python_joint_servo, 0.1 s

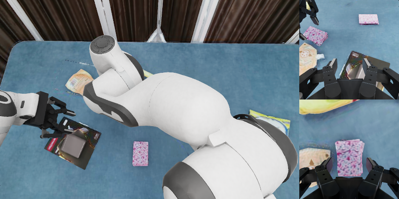R joints 20 44 15 -92 -15 134 21, 581 125 51, 0 -1 -100, -41 -91 1, 68. L joints -9 5 27 -143 -48 125 97, 424 272 133, 2 -60 -80, -100 -4 0, 52. Camera 232 -8 874, 36 1 -93, 4 -100 1
right.servo_j([0.355, 0.777, 0.263, -1.604, -0.269, 2.343, 0.372])
right.gripper.move(0.068)
left.servo_j([-0.155, 0.090, 0.467, -2.492, -0.832, 2.175, 1.690])
left.gripper.move(0.052)

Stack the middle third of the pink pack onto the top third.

right.servo_j([0.354, 0.782, 0.264, -1.593, -0.253, 2.336, 0.361])
